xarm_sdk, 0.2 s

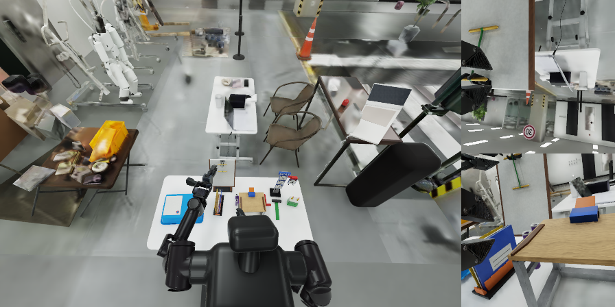R 381 -2 198, 84 40 -38, -42 2 -91, 23. L 648 166 328, 92 -30 -25, 26 0 97, 21. Camera -81 67 1420, 62 -1 -79, 1 -100 2
right.set_servo_cartesian([381.2, -1.8, 198.3, -112.7, 10.8, -69.1])
right.set_gripper_position(191)
left.set_servo_cartesian([648.2, 166.3, 327.9, 104.6, 4.2, 73.1])
left.set_gripper_position(170)

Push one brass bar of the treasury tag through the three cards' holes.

right.set_servo_cartesian([381.1, -1.6, 198.3, -112.7, 10.8, -69.1])
right.set_gripper_position(196)
left.set_servo_cartesian([648.3, 164.3, 330.9, 104.2, 4.5, 72.9])
left.set_gripper_position(178)
